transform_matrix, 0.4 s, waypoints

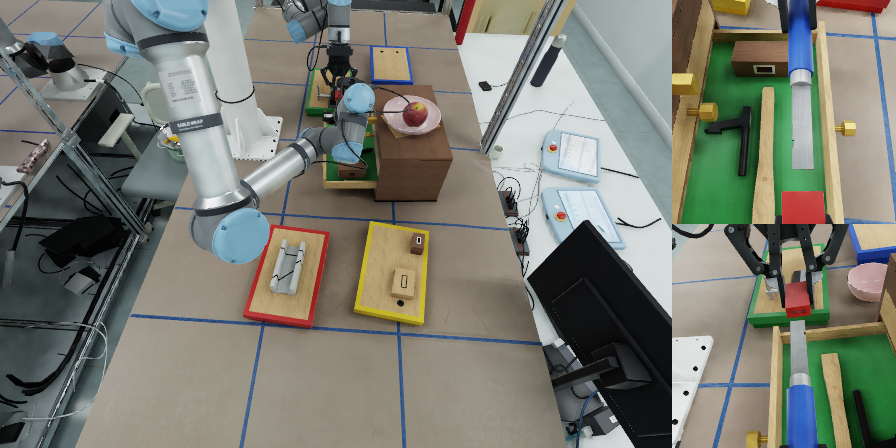R 387 -185 242, -17 62 -77, 98 7 -17, 23. L 375 -2 231, 2 -42 -91, -100 -7 1, 29. Camera 415 -1131 1006, -2 57 -82, 100 5 1
right matrix: 0.052 0.983 -0.174 0.387 0.784 0.068 0.617 -0.185 0.618 -0.169 -0.768 0.242; gripper: 0.023
left matrix: 0.064 -0.998 0.023 0.375 -0.903 -0.068 -0.424 -0.002 0.425 0.007 -0.905 0.231; gripper: 0.029

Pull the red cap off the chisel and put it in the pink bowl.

right gripper: 0.000
left matrix: 0.037 -0.999 0.031 0.397 -0.934 -0.045 -0.354 0.037 0.355 -0.016 -0.935 0.231; gripper: 0.000
